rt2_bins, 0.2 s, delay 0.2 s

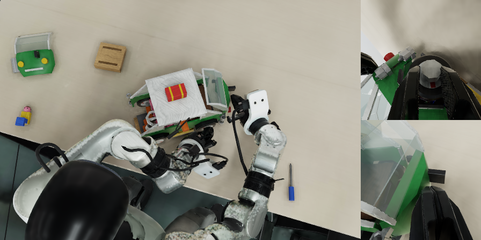R 410 -137 76, 60 70 -39, 69 -70 -18, 0. L 309 -103 37, 76 -20 -61, -42 57 -71, 20. Camera 55 -128 928, 28 11 -95, 36 -93 0

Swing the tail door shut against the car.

0 127 131 128 128 128 128 255 128 128 128 128 128 128 255
